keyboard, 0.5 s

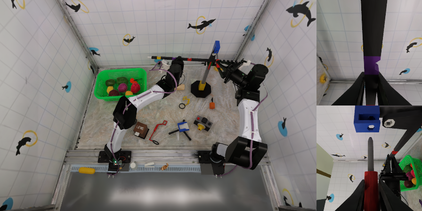R 278 544 544, -64 0 77, 0 100 0, 16. L 102 626 673, 24 1 97, 0 -100 1, 14. Camera 945, -3 87 50, 100 4 0

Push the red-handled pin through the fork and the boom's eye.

R> x16 L> d3 r2 s7 x14
